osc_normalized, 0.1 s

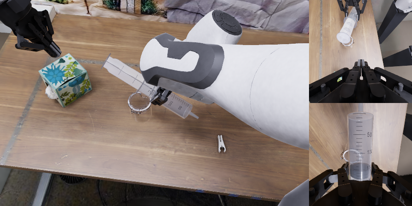R 494 24 211, 10 40 -91, -96 28 2, 46. L 488 288 363, -8 -47 -88, -99 12 3, 1. Camera 14 -15 885, 55 6 -83, 11 -99 0

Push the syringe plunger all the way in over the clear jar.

[0.040, 0.076, 0.019, 0.048, -0.017, 0.012, 0.87, 0.060, 0.022, 0.015, -0.054, 0.003, -0.007, 1.00]
